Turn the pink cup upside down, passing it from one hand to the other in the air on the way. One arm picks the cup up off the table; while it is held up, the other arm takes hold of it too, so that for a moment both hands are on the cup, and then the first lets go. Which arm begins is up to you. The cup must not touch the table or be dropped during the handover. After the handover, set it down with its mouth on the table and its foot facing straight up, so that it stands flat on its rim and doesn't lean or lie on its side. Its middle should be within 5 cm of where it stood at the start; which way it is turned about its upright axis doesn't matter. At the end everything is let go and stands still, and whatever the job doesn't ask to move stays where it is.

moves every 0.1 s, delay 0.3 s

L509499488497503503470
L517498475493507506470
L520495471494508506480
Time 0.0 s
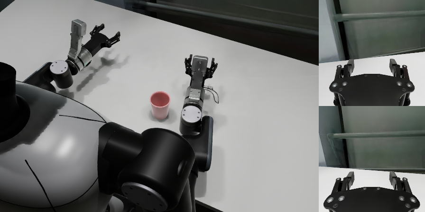C554 R536685436522500598402497522067e509677292 L454687476554499584416494554062e379679349

L519495471494508506500
L521497469493509506500
L519495471494508506500
L519497472493508506500
L521497470493508506500
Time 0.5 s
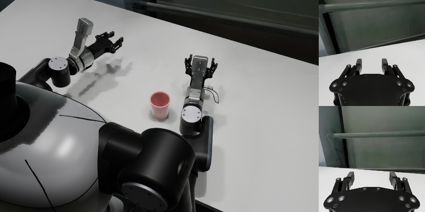C554 R536685436522500598402497522067e509677292 L462686464563515576424493565037e375679347

L520497472494508506500
L520498471493508506500
L520497470493508506500
L520495472494508505500
L520497473494508506500
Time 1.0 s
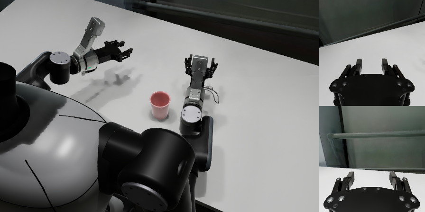C554 R536685436522500598402497522067e509677292 L472687448571534562435494576037e373678348

L521498471493509506500
L521497472494508505500
L520498473494508505500
L522499470493509506500
L520498473494508506500
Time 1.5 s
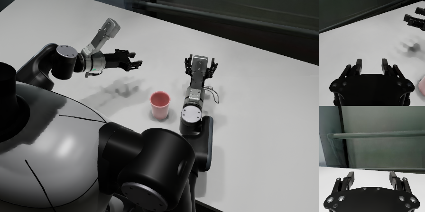C554 R536685436522500598402497522067e509677292 L481687435574547548446498584037e375678352

L521498473494508505500
L521499472493508505500
L520500474494507505500
L512499485497504503500
L510500487497504503500
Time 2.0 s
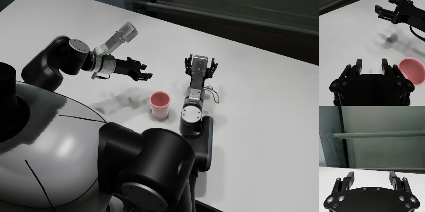C554 R536685436522500598402497522067e509677292 L491688419573562530459504591037e381678360

L510502486496504503500
L507503490498503504500
L504502494499503504500e493487530
L505502493499503503500e497490523
L504501497500502503500
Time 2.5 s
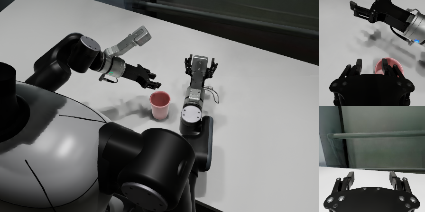C554 R536685436522500598402497522067e509677292 L496688412572566521465509593037e382676368

L504501495
L503501495499502502500
L504502493498502502500e500493513
L502501498
hold
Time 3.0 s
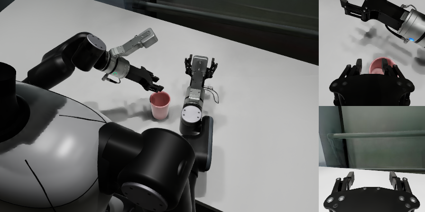C554 R536685436522500598402497522067e509677292 L499689408570570516468511594037e381672377

hold
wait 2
L500509501
L499518502
L497525502e485490511
L498525501e486489513
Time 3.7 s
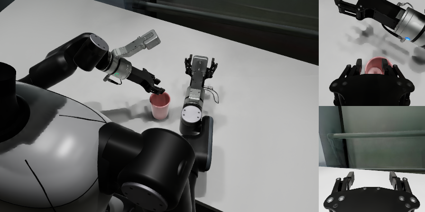C554 R536685436522500598402497522067e509677292 L500690408570570516469510594037e380670380

L497519503
Re508499499 L498513501
Re508499499 L499506501500501500492
L499503500500501500492e498497504
L499500502500500500484
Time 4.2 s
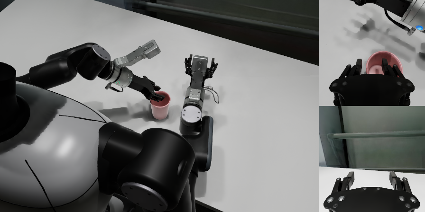C554 R536685436522501598403497522067e509677292 L499699408570570516469510594037e376667383

L500500501500499501484
L499500502500499501484
L500500500500500500488
L499501500500500500490
L500501501500500500493
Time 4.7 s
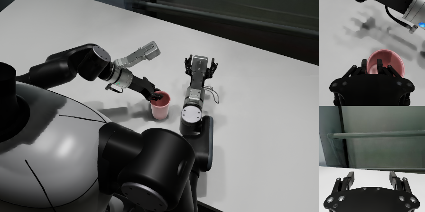C554 R536685436522500598402498522067e510677291 L499699408569570515469510595012e376667383

L500501500500500500494
L500501500500500500495
L500500500500500500495
R497499497500500505500 L500493500
R495498494499499510500 L500485500
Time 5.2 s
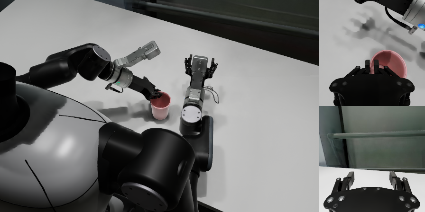C554 R536685436522500598402497522067e510677291 L499699408570570515469510595007e376667383

R492498490498498514500 L501484500497498497494
R491497488498499516500 L502486500493496493494e493496503
R490497488499499517500 L501490501489493491494e488497500
R490497488499499517500e495499488 L499490504489492490494
R491498488498499516500e498498487 L499490502487491489494
R490498488498498515500 L498491501486491489494
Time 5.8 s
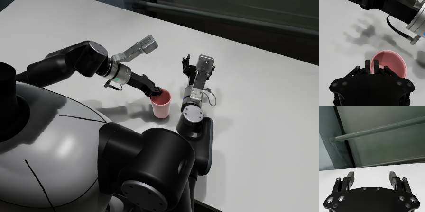C554 R531683431518508598407470520067e507677287 L499694408575565512464524590007e374667381

R491498487498498516500 L498491502486492489494
R491498487498499517500 L498491502486492489494
R491497488499499517500 L497493504486491489494
R491498488499499517500e497498489 L497494503486491489494
R492498488498499516500e500497489 L496495504486491489494
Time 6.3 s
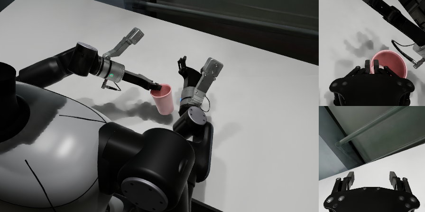C554 R526682426511516598419445518067e504676282 L499689409585552509459553574007e369670374

R491499487498498515500 L496495504486491489494
R492498488499498516500 L496496504486491489494
R492499488498499517500 L497496504486491489494
R492499488498499516500e498497490 L496497505486491489494
R492499488498499516500e502496489 L495497506486491489494
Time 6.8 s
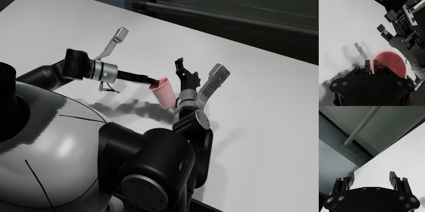C554 R521680421503519598436425517067e501675278 L497687410591539511462575554007e366672366

R492500487498499516500 L494499506486491489494
R491499487498499516500 L495499506486491489494
R491500488498499516500e498496490 L494500507486491489494
R492500488498499516500e503496489 L494500507486491488494
R492501487498498516500 L493501508486491489494
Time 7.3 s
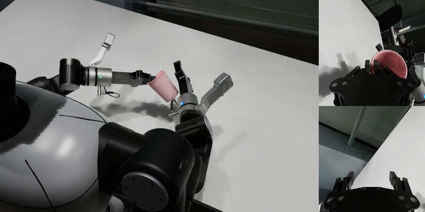C554 R516679415494522597462410519067e499674274 L495686413595524518472592527007e365675356

R492500487498498516500 L493502508486491489494
R496501492499500509500 L495500505492495493494
R497501494499500508500e507496491 L495502504493496495494
R495500493499499510500e510496490 L495500506492494493494
R494502492498499509500 L495502506492494493494
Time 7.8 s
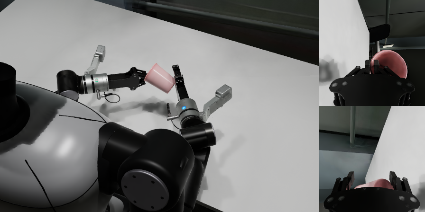C554 R512679410486522597486403520067e497673270 L492686415596512527486599503007e367676347

R497501495499500505500 L497501504495497496494
R497500495499500505500 L497500505495497496494
R496500494499499508500e505497493 L496500506494495495494
R496501493499499509500e506496492 L495502506493495494494
R496502493499499507500 L495501505493495494494
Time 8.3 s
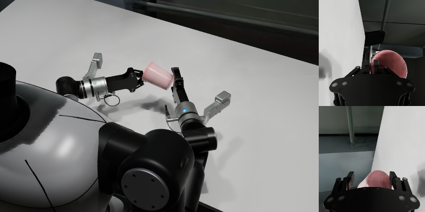C554 R510678408482521596500402522067e499671267 L491686417595507532496600491007e368677343

R497502496499500504500 L497500503496497497494
R500502498 L499499502
L499498502
L500498502
L500498502
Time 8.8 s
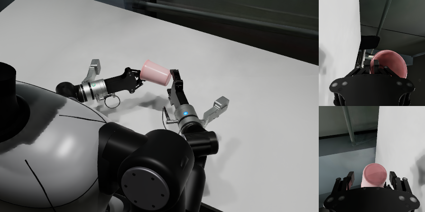C554 R508678406479520596510403523067e499671266 L489687419593504537503598482007e369677339

L500498501
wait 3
R496502506
R492504511501501501500
R491503513
R492503510e506503506
R494502508e510502504
R494502507500500500500
R495501507
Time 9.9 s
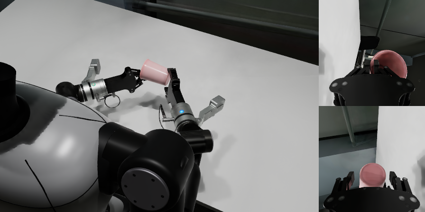C554 R506680410480519596512403522067e498672268 L489687419593504537503598482007e369677339

R495501507
R495501507501500501500
R496500505e508501502
R498501503500500500492e510500500
R499501501500499499492
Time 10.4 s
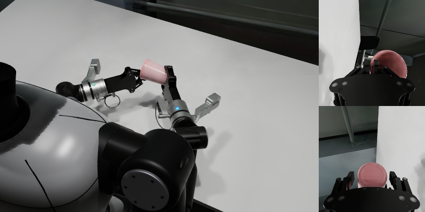C554 R503680412480518596512403521067e500672270 L489687419593504537503598482007e369677339

R499500501500500500484
R499500500500500500484
R499500500500500500484
R499500500500500500484
R499500500500500500492
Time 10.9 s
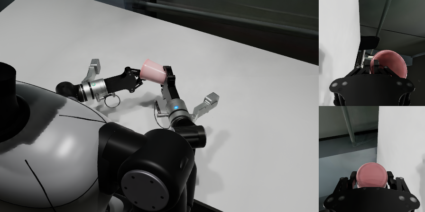C554 R503681413480518596513403521056e501673270 L489687419593504537503598482007e369677339

R500500500500500500492
R500500500500500500492
hold
hold
hold
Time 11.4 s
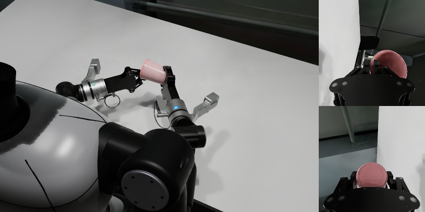C554 R503681413481518596513403521056e501673270 L489687419593504537503598482007e369677339

L500501500500500500524
L500501500500500500524
L500500500500500500519
L500501500500500500505
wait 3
L490499505
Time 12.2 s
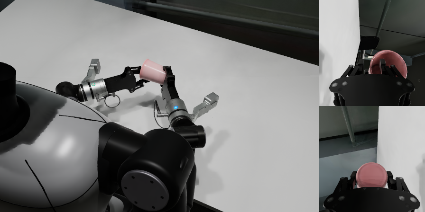C554 R503681413480518596513403521056e502672270 L489687419593503537504598482030e367677340

L480499510
R499500498500498496490 L469498513
R499500497500497492490 L466496511
R499500497500497493490 L472497508
R497500496500496491490 L472495506
R497500494500494487490 L468492504
R497499495500495489490 L472493504
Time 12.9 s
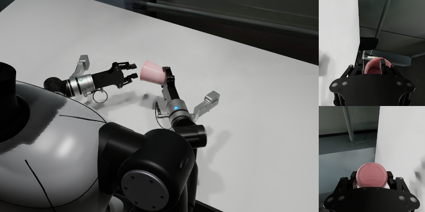C554 R503681412479521596503402522056e505672269 L475686424593503537504598482030e360673340

R497500495500494488490 L476494502
R496501493500493484490 L476493501
R497501493500493482490 L484496501
R496501493500492483490 L495499500
R497502493500492483490
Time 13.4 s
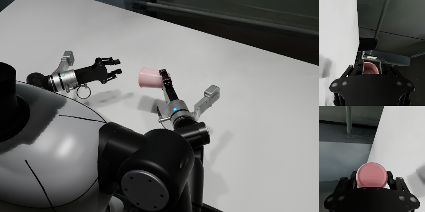C554 R502682409475527593476405521056e512670267 L462682426593503537504598482030e353670339

R497502494500492482490
R496503495500492482490
R497503495500492482490
R497504495500492483490
R497505495500492483490
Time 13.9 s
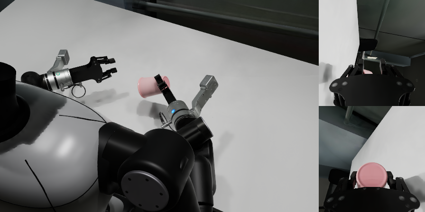C554 R501683406473535590448416517056e520667266 L462682426593504538503598482030e351669338

R497505496500492482490
R498505496500493482490
R498506496500493483490
R497507496499492483490
R498507497499492482490
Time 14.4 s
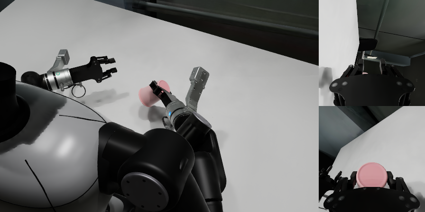C554 R500686404474544586422438509056e529663267 L462682426593503537504598482030e351669338

R499506498500492482490
R499508498500492482490
R499509499500493483490
R498509499500493483490
R499509499500492482490
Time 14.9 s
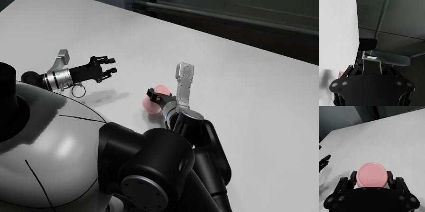C554 R500691402479553582405469496056e538660271 L462682426593503537503598482030e351669338

R499509499500492482490
R500510500500493483490
R499510500499496490490
R500510501499499497490
R501509501
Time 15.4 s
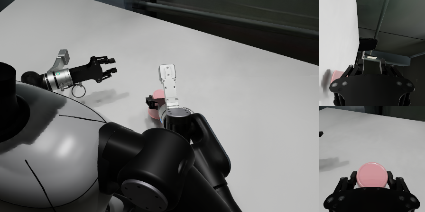C554 R499696401486558580401497485056e542658275 L462682426593503537503598482030e351669338

R500508500
R500508500
R500508500
R499506500
R499503500
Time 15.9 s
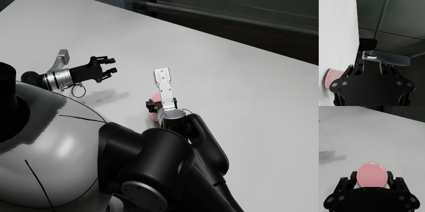C554 R500700401487559580401499484056e543658276 L462682426593503537504598482030e351669338

R499503499
R499503499
R499503499
R500503499
R500502499
R500502499
R500502499
R500502499
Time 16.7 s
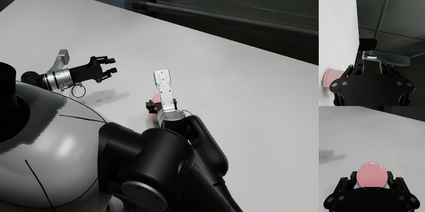C554 R499701402487559580401499484056e543658276 L462682426593503537504598482030e351669338

R500502499
R500502499
R500502499
R500502499
R500502499500499500514
R500502499500499500513
R501500500500500500510
R500496502
R500496501
R500497501
hold
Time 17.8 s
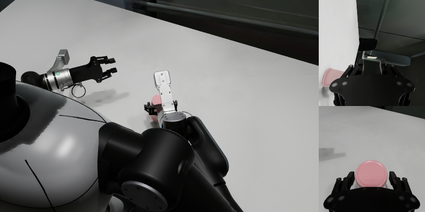C554 R499702401486560579401499483066e543658276 L462682426593503537504598482030e351669338

R501485495
R502470488
R515462492
R526462497
R537464504
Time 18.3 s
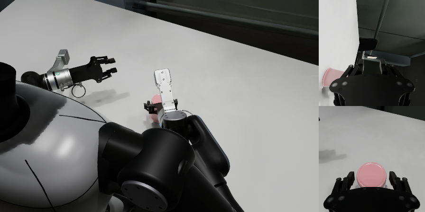C554 R500696399486559579401498483067e545656275 L462682426593503537504598482030e351669338

R539467507
R542469510
R544469511
R545470511
R545471512
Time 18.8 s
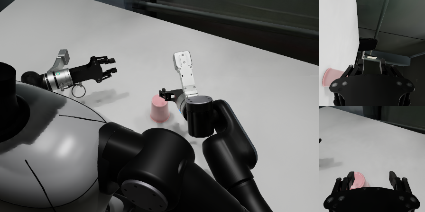C554 R517678401484559579402497483067e553645273 L462682426593503537504598482030e351669338

R528482508
R512493504
hold
hold
hold
